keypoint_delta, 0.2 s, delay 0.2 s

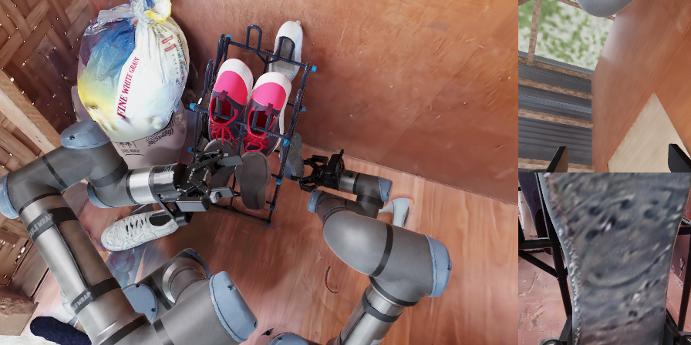R 252 1125 530, -83 40 38, 41 0 91, 69. L 26 616 273, 91 -42 -2, 18 36 92, 87. Camera 1227, 10 91 41, 99 -11 0

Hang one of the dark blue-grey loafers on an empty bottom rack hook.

R503514497515494541482494467 L500500500501502504499498496
